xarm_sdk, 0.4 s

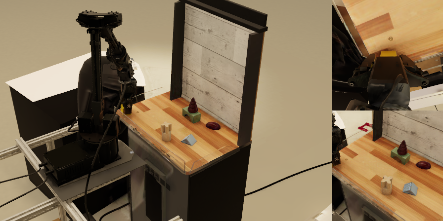R 195 187 26, 1 1 -100, -35 -94 -1, 44. Camera -432 -883 775, 51 68 -53, 80 -60 0
arm.set_servo_cartesian([195.0, 186.9, 26.1, -179.3, -0.4, -20.6])
arm.set_gripper_position(729)

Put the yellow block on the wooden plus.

arm.set_servo_cartesian([193.5, 185.8, 15.6, -179.6, -0.2, -20.8])
arm.set_gripper_position(0)
